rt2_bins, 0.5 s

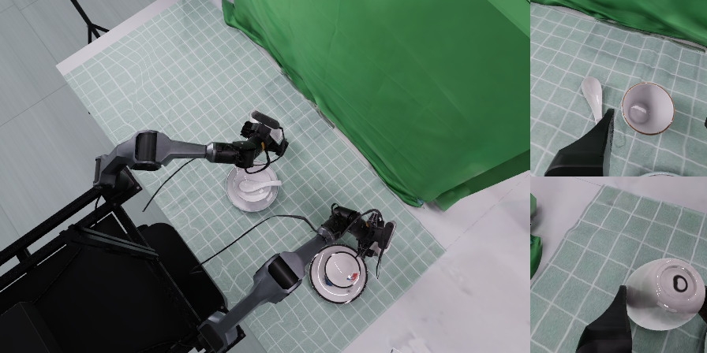R 554 -390 46, 33 -55 -77, -87 -49 -3, 69. L 490 90 115, 60 25 -76, 38 -93 -1, 99. Camera 195 -275 1318, 16 21 -97, 79 -61 0

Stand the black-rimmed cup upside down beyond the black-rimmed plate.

0 129 128 127 128 127 128 182 127 127 128 128 128 128 1
